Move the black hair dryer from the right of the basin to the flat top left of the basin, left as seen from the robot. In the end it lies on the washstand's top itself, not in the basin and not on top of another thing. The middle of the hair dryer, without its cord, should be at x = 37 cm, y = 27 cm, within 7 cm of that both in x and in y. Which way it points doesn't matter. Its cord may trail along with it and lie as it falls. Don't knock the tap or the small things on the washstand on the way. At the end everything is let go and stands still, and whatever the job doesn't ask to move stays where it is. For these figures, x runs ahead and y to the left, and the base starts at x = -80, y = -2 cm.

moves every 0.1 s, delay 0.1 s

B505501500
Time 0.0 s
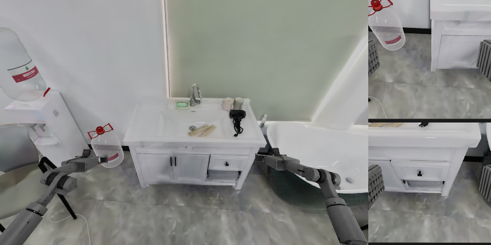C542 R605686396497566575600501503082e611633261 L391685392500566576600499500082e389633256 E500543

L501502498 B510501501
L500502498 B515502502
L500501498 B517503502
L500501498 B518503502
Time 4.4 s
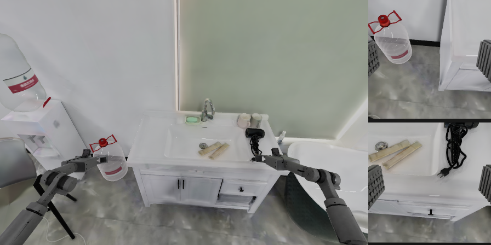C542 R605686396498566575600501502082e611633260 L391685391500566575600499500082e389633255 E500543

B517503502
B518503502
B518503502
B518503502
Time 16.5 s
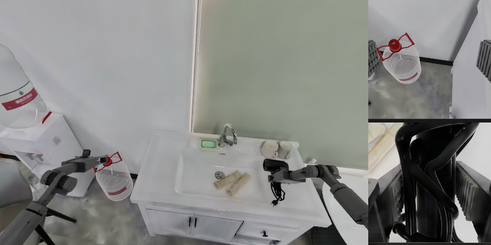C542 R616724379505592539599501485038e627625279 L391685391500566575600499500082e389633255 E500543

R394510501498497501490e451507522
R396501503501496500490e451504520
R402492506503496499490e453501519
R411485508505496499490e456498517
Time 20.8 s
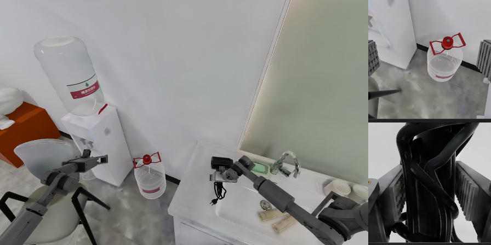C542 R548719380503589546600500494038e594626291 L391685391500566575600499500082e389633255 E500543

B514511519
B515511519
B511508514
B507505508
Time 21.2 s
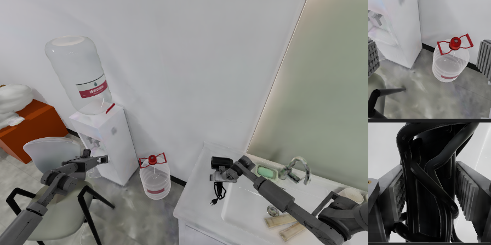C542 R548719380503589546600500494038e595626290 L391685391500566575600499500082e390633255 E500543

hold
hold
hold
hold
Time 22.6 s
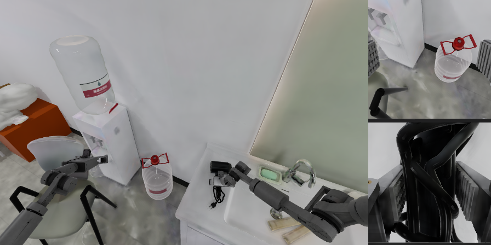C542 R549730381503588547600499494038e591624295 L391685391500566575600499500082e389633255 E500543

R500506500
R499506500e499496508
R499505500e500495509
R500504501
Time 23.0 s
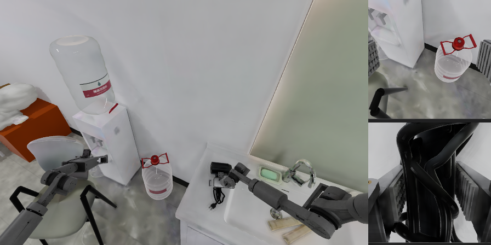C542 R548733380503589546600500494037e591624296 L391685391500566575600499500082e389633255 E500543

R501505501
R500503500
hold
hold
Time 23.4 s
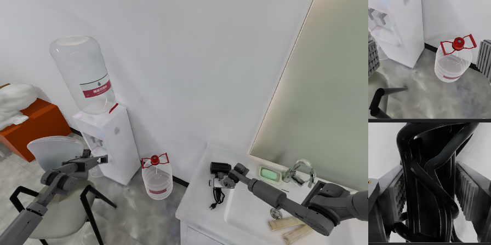C542 R549734381503588547600500494037e590623297 L391685391500566575600499500082e389633255 E500543

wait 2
R500501500500500499540
R500500500500500499540
R499500500500500500540
R500500500500500500522
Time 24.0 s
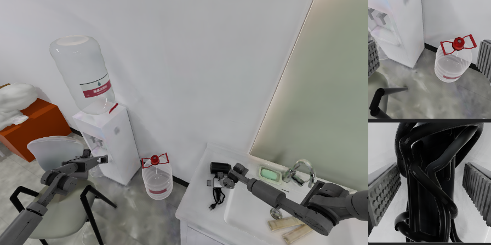C542 R548733381503588547600499494073e590623297 L391685391500566575600499500082e389633255 E500543

R500500500500500500507
hold
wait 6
R500491499503500500500
R500481498506500499500
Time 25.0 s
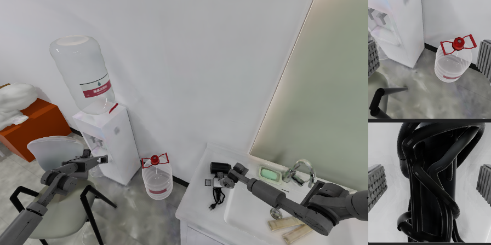C542 R547731382503587549600500494079e591624295 L391685391500566575600499500082e389633255 E500543

R499475496508500499500
R499471496510500499500
R499472494512500499500
R499475493512500499500e515507478
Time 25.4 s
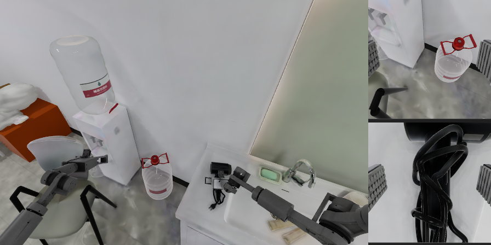C542 R548719381505578562600499494079e596628287 L391685391500566575600499500082e389633255 E500543

R498481494510499500500e512504486
R499484496509499499500
R501493496504500499500
R500500497
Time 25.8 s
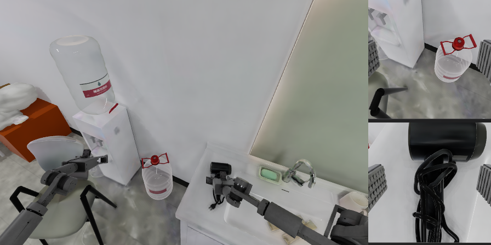C542 R548713378505571571600499494079e600629280 L391685391500566575600499500082e389633255 E500543

hold
hold
hold
hold
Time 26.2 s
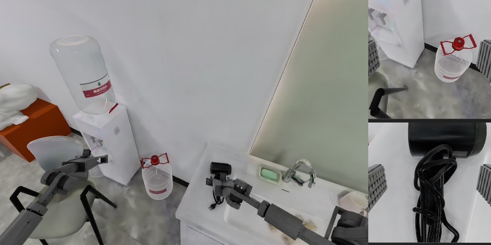C542 R548713378505571571600499494079e600630280 L391685391500566575600499500082e389633255 E500543

hold
hold
hold
hold
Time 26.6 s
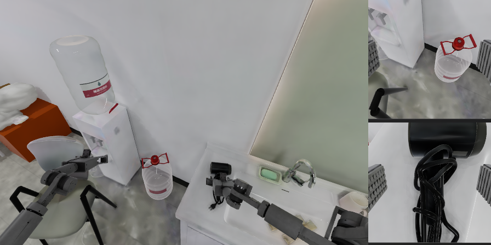C542 R548713378505571571600499494079e600630280 L391685391500566575600499500082e389633255 E500543

hold
hold
hold
hold
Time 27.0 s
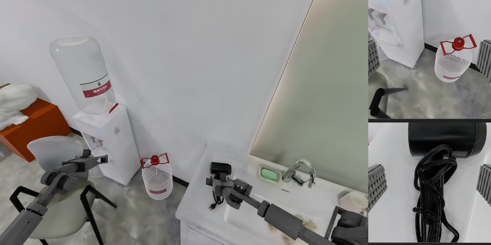C542 R548713378505571571600499494079e600630280 L391685391500566575600499500082e389633255 E500543

hold
hold
hold
hold
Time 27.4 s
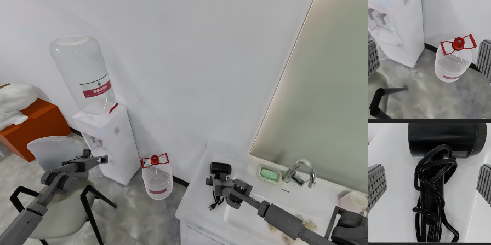C542 R548713378505571571600499494079e600630280 L391685391500566575600499500082e389633255 E500543

done
